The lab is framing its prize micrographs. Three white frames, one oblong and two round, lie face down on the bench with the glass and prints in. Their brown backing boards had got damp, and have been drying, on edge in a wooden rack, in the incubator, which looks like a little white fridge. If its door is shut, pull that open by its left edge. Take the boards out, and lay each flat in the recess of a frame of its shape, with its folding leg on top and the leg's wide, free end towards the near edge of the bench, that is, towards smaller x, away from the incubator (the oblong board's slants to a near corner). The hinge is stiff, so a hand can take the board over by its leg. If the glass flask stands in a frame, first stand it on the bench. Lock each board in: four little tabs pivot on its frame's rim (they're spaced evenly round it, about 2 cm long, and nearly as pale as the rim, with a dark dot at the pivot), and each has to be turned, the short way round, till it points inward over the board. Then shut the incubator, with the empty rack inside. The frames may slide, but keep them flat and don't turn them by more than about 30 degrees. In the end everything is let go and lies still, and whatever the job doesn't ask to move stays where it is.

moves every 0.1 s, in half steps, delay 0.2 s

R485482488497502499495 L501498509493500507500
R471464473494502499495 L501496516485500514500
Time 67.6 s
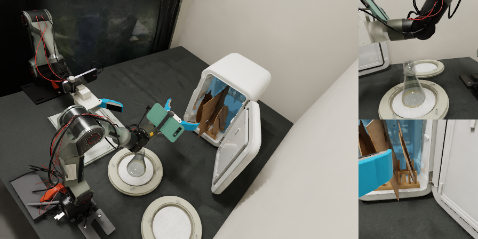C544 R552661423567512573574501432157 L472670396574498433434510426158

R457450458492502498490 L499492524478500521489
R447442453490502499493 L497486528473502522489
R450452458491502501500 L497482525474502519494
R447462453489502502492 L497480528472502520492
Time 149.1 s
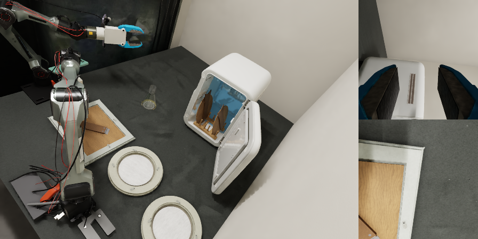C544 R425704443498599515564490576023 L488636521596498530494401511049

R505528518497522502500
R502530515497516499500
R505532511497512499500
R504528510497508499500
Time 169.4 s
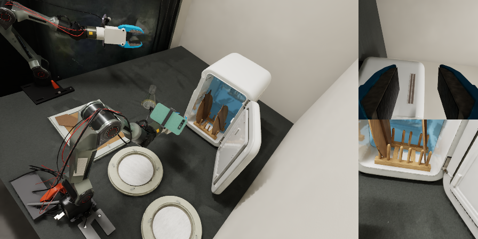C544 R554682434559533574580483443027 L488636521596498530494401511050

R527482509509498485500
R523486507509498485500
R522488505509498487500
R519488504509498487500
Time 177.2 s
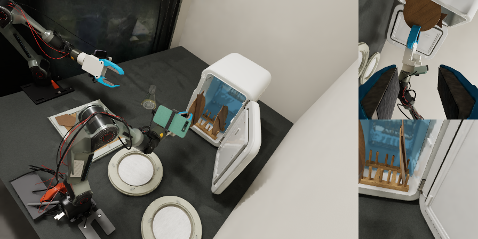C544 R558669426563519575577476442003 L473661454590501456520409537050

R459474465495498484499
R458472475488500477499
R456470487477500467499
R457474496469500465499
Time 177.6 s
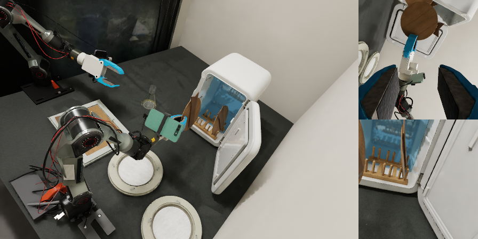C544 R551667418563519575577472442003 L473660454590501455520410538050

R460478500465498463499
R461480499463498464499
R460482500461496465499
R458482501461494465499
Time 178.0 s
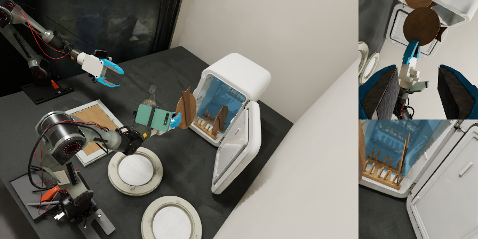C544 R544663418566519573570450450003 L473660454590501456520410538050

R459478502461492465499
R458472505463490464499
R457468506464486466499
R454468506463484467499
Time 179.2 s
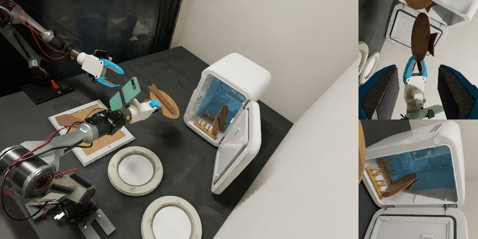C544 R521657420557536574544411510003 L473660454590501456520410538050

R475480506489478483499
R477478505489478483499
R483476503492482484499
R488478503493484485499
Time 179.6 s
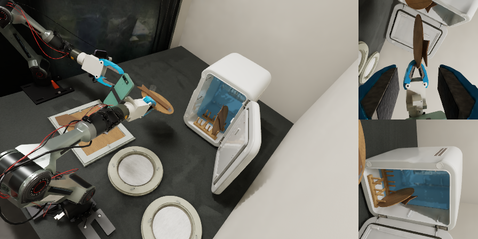C544 R513657421548541577533410528003 L473660454590501456520410538050

R489480502494486487499
R489480502496488486499
R489480502496488486499
R496482500498492489499
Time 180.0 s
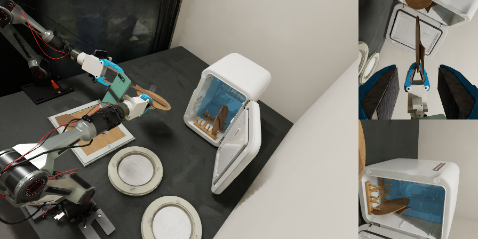C544 R509656422542543580526410535003 L473660454590501456520410538050

R502482499499496491499
R506482498500498493499
R511484498503500493499
R511484498503500493499
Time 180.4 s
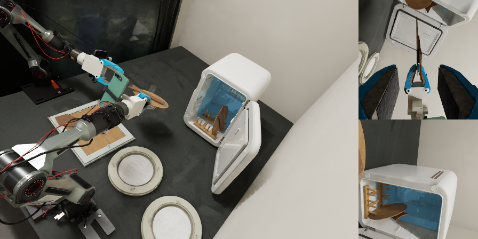C544 R507655422539544581522410538003 L473660454590501456520410538050

R511484498503502493499
R509490499
R509492499
R507492500
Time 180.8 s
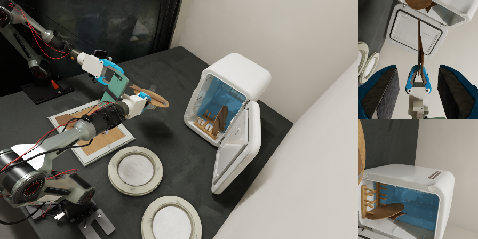C544 R508654422540543581520410538003 L473660454590501456520410538050

R503494501
R501496502
hold
hold
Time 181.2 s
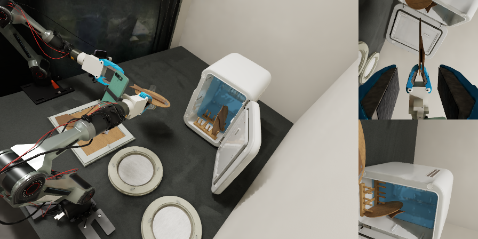C544 R509653422541542581519409537003 L473660454590501456520410538050

hold
hold
L520484490501500497500
R498502501 L539468480500498493500
L557460466502496492500
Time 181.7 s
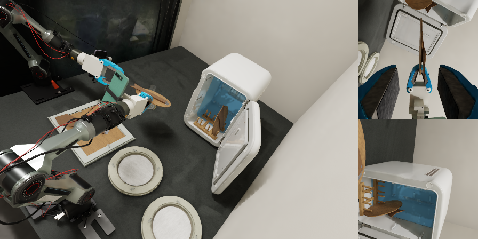C544 R509653422541541581519409537003 L473660453589501455520410538050

L565460461503494493500
L560470464503494498500
L554484454
L550492445502496503500
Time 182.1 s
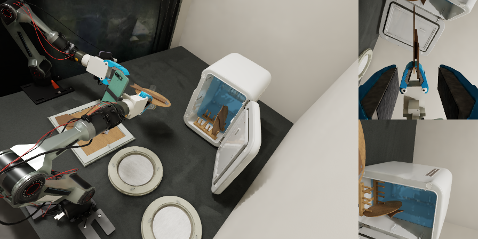C544 R509653422541541581519409536003 L481655446589497455517409539050

L541498448503498505500
L540498455502498506500
L540500455
L543500463
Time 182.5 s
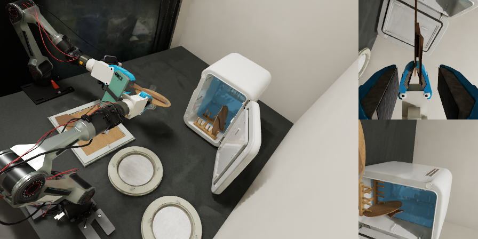C544 R509653422541541581519409536003 L488654437589499455518410539050

L544498472
L539496483
L534494486
L521494492
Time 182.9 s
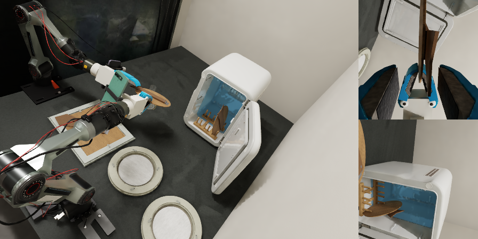C544 R509653422541541581519409536003 L495655431590500455520410539050

L511494495
L504496500503502501460
L502496499503502501460
L502496499504502500466
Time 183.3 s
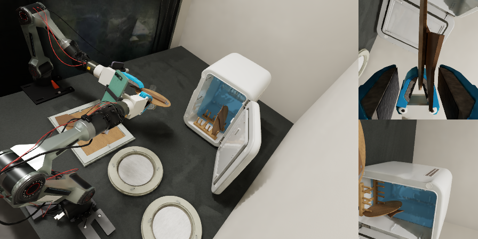C544 R509653422541541581519409536003 L498655429590500456520410539042

L502496499504500500485
hold
L502496503
L500496504
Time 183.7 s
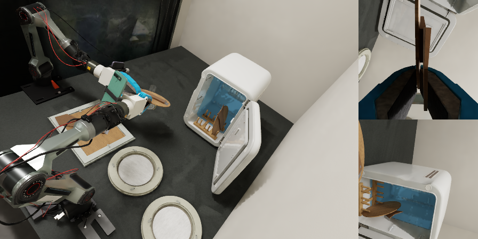C544 R508653422541541581517409538003 L498654428589501454520409537003

L500498504
L500498504
L500498504
R500500500499500503539
R500498500499500503539
R499500498500498500527 L501496502
R498508497496496498508 L498488497
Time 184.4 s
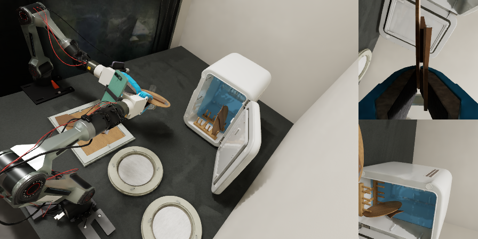C544 R508653422541541581519409537013 L498655428589502455521409537003

R496512498495496496500 L498486497
R494514499493496497500 L497488495
R496512498493498497500 L497488495
R488502484 L498488497
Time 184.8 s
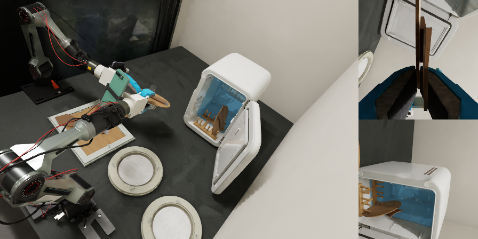C544 R509651422541540582520408535040 L499656429589503455522410537003

R481490470498498501500 L499490498
R471472450 L499494498
R464460440 L499496498
R477470456
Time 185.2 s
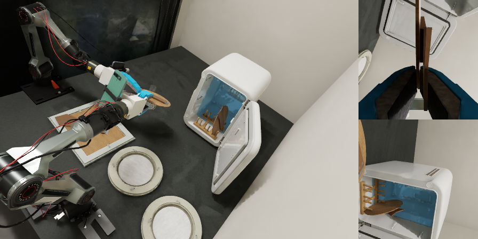C544 R507652419541542581519409538040 L498655429589502455521410537003

R474464462499500503500
R468454464498498504500
R452458473489496509507 L499500498508500495499
R447470487482494513507 L499500498516500492499
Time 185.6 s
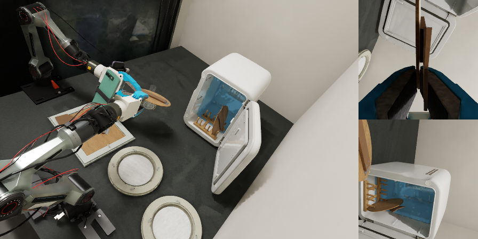C544 R502647412539543581519410539040 L498655429589502455520410537003

R462486493484496512500 L499500498515500493499
R470494498482500513507 L500502500520500490499
R471504507478502514506 L500502500525500487499
R477504508480504513500 L500502500525500487499
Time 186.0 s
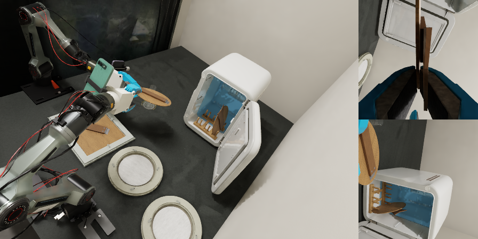C544 R494641409533551580522414546048 L498655429589501455517407531003

R489496505482510509507 L499502498527500487499
R493492504484512508507 L500504500527498487499
R496488505485512507500 L500506500527498487499
R500488504489514505505 L501506502527498487499
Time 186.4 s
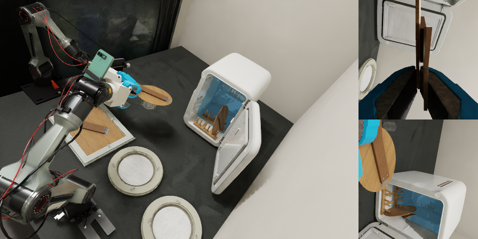C544 R489641410531561573528421554056 L498654429589501455510402518003

R502488503492514503500 L501506502527498487499
R502484503494514502500 L501506502527498487499
R505488504497512502500 L501506502519500493499
R505494504498508501500 L501506502522498491499
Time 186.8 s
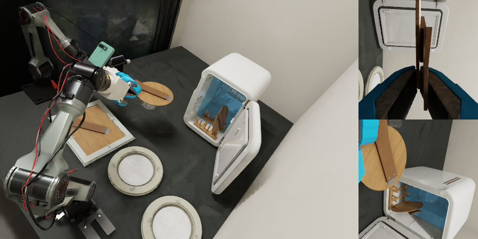C544 R488639410533567566533426558062 L498654429589501455502400502003

R505500504 L500506500530498488499
R502500503 L500504500540498482499
R500500504 L501506502542498480499
R500500504 L501506502542498480499
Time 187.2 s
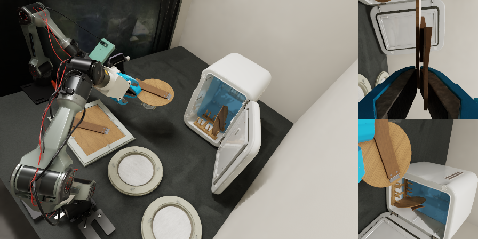C544 R489638410535568565536426557062 L498654429589501455494401488003

R502500503 L501506502542498480499
L500506500543498482499
L500504500542498480499
L501506502542498480499
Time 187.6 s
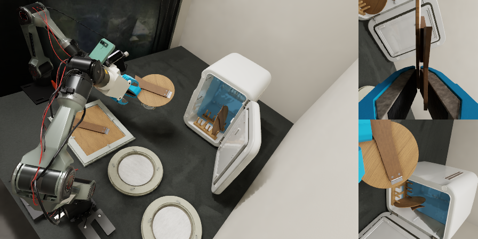C544 R489638411536568564536427557062 L498654429589501455483408465003

L503506501543498482499
L503506501537498484499
L501506502534498486499
L500508500522498493499
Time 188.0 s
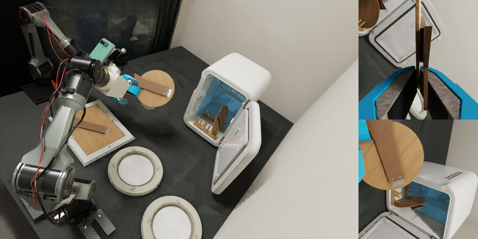C544 R489638411536568564536427557062 L498654429589500455473421445003

L500508500511500498499
L500508500
L503508501
L502508499
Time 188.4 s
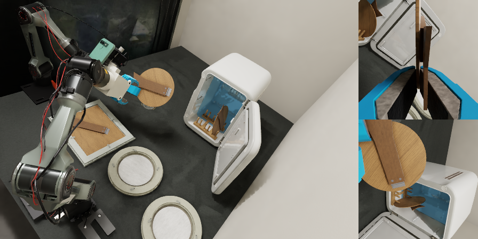C544 R489638411536568564536427557062 L498654429589500455469429437003

L502508499
L502510499
L501508502
L500506500
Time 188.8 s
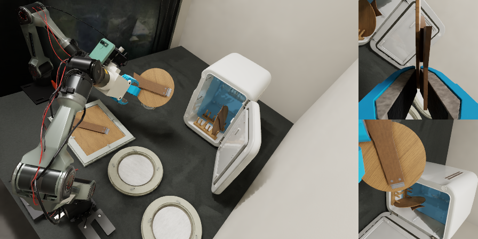C544 R489638411536568564536427557062 L498654429589500455469429437003

hold
hold
hold
hold
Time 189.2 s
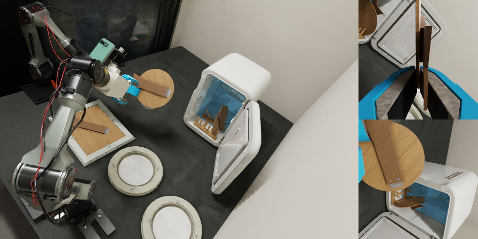C544 R489638411536568564536427557062 L498655429589501455469429437003

R515498512498498497500
R529498524494494494500
R550496537492490491500
R559494548491486489500
R545494540492488491500
R546492542494486490500
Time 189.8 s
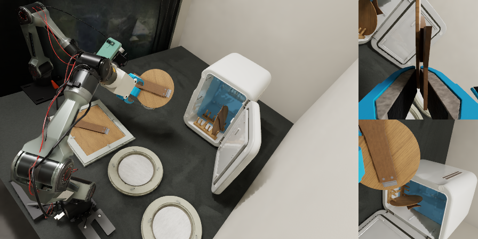C544 R495638414537569562533428561062 L498655429589501455469429437003

R551494543494486490500
R546496535493488493500
R539504535494490494500
R532510532495492496500
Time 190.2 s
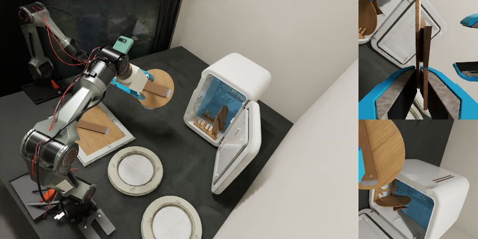C544 R505637422538570561525429565062 L498655429589501455469429437003

R523512526496494498500
R518514524
R512510523
R509508522
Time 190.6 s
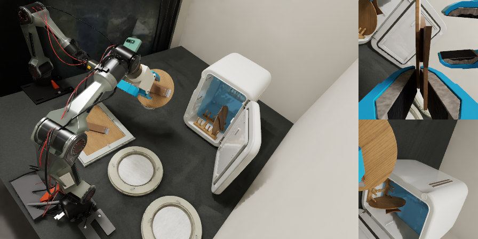C544 R510640426537571560522431569062 L498655429589501455469429437003

R506506517
R505508516
R504512514
R504514514
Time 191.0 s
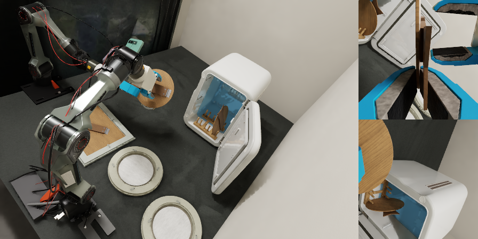C544 R512641429537571560521431569062 L498655429589501455469429437003

R504512510
R502510511
R502510511
R501508509
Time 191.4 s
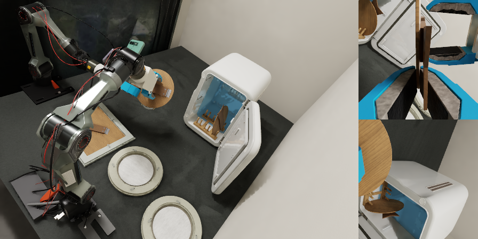C544 R513643430537571560521431569062 L498655429589501455469429437003

R500506504
R499504503
hold
R499502503502498499486
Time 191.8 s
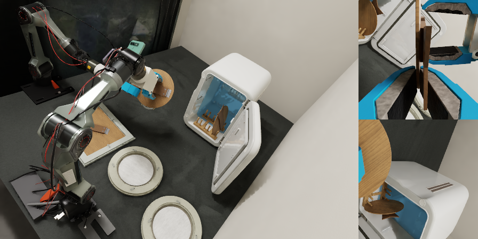C544 R513644431537571560521431569062 L498655429589501455469429437003

R499502503502498499486
R498502501500498500493
hold
hold
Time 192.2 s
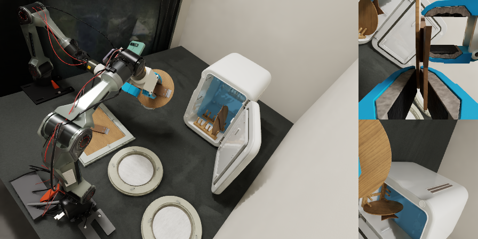C544 R513644432537571560520430569049 L498655429589502455470429437003

hold
R499498498500500500471
R499498498500500500471
R499498498500500500483
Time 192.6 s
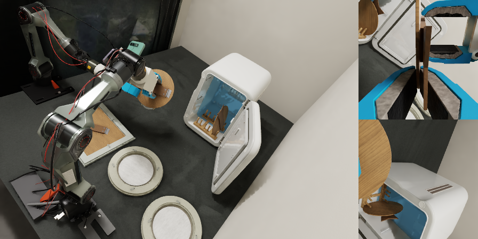C544 R513644432536571561520430569044 L498655429589502455470429437003

R499498498500500500483
R499498498500500500483
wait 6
L500498500500500500539
L500498500500500500539
L500500500500500500527
R502496503 L501504502501500502507
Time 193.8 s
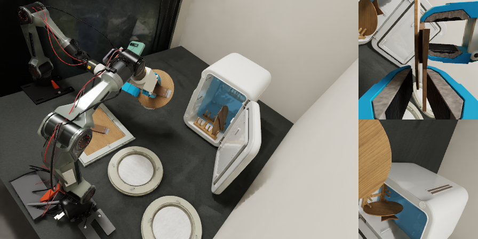C544 R513645432536571560520431569038 L498654429589501455469429437023

R502496503 L501506502
R502494503 L500506500
R502496503 L500504500
R502496503 L479504511
R502496503 L456506523
R502496503 L435510536499498503500
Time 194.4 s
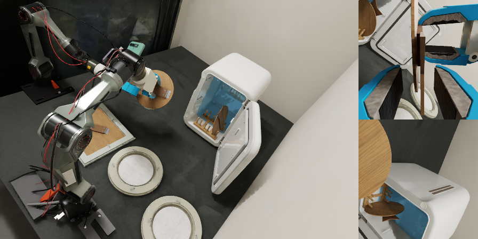C544 R513645431536571560520431570038 L498654429589501455468429437039

R501496502 L428516543496498505500
L443516534496498505500
R495492489 L457514532486500509500
R492484477499498498490 L463512535477500512500
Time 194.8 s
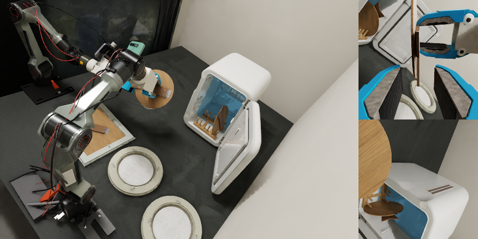C544 R513645432536571560520431569038 L488653434589500455469429438039

R490498459490492492490 L472512539466500517500
R488518444481484488490 L482510535458500520500
R490548435472478482490 L486508530456500521500
R495572432467472481490 L487508527455502522500
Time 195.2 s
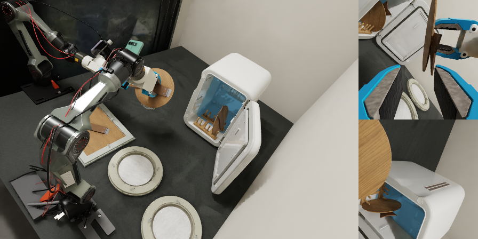C544 R512642429537570561517430569038 L483654440590500456474419447039

R496564448472478485490 L490508518467502516500
R500564448472478485490 L489510516467502516505
R500566443472476485490 L487512517466502514505
R500556451474478486490 L489512516471502514500
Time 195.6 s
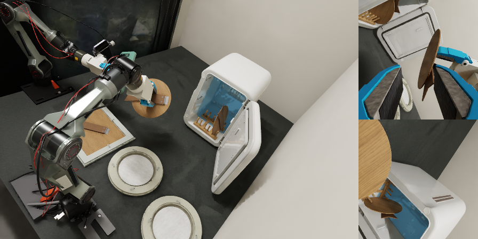C544 R511650420536574557502439579038 L481654445590499457483407466041

R500560448473476487490 L488514515467502516500
R501566442472474485490 L486514516466502517500
R500558448474478488490 L487512513471502514500
R499564446472476489490 L487514513469502518500
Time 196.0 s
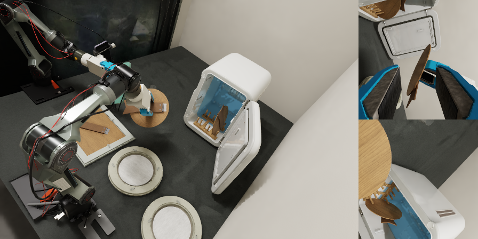C544 R511658414535578552488449585038 L480655447590499457490402483044

R501568442472474489490 L485516514467504519500
R499560446473476491490 L486514511470504516500
R500564443471476492490 L485518510469504518500
R499568442471474492490 L485518510467502519500
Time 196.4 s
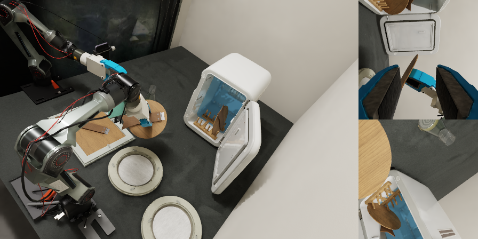C544 R511667406533582546474461588038 L478656450590499457498400500044

R498564444473476495490 L486518509470502516500
R498568440472474497490 L485518510469502518506
R498568440470474498490 L485520510467502519506
R495564444471476499490 L484518508469502518500
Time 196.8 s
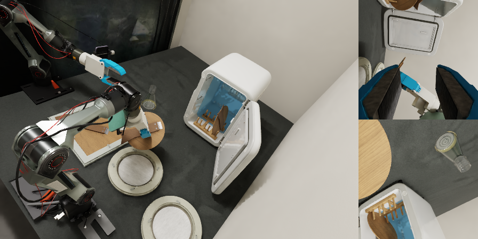C544 R511675399531586541462472588038 L476657451590499456506401515044

R496568441471474502490 L485518507473502517500
R494576435468474506490 L487516506475502516500
R494576438469476508490 L489516505480502513500
R490580435467476511490 L492514503486502509500
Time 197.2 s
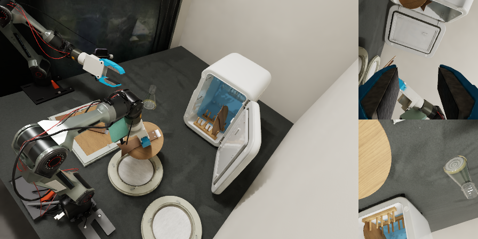C544 R512684392528590534449484584038 L474659453590500456515406531049

R491578437469476515490 L496510500492502505500
R489574438471478514490 L497508499
R486556452477484512490 L497508499
R484548460480488513490 L498510501
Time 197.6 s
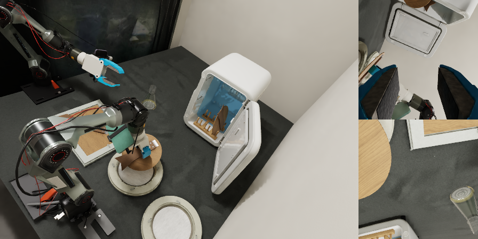C544 R513694384521594525439492579038 L473659453589500455519409537049

R488544465481490515490 L498510501
R486546464481490515490 L499508503
R486542466482492513490 L501504502
R485536469484494512490
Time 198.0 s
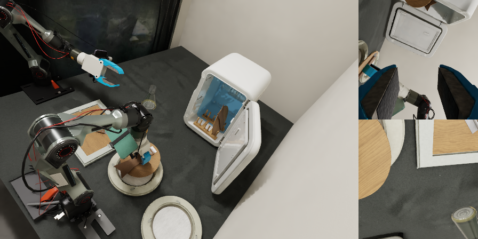C544 R513700380516597520434495575038 L473660453589500455519409537049

R485530472486494511490
R483530473486496511490
R485530476486496511490
R486532478486498511490
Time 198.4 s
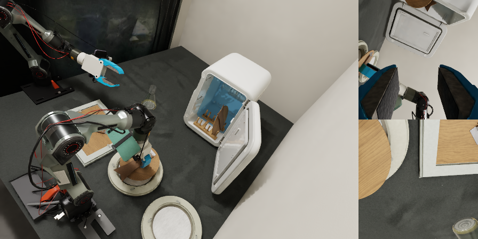C544 R513703379512598517432496573038 L473660453589500455519409538049

R486528478486498511490
R488520481489498509490
R489514483491498508490
R489510483492498505490
